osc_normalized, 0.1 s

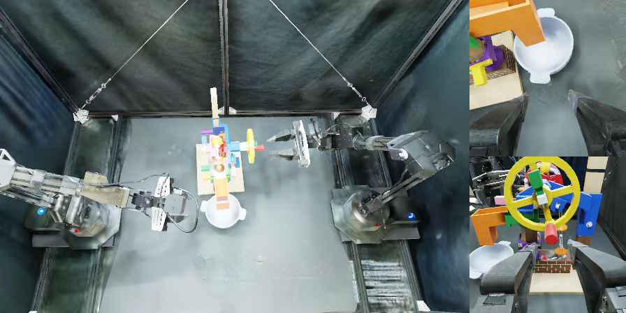R 178 -145 202, -8 100 2, 100 7 4, 32. L 0 124 144, 8 -65 -76, -97 12 -20, 44. Camera -251 -6 1043, 43 -2 -90, -2 -100 2

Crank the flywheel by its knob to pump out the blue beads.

[0.001, 0.003, 0.003, 0.003, -0.005, -0.003, -0.09, 0.000, 0.000, 0.000, 0.000, 0.000, 0.000, -0.48]
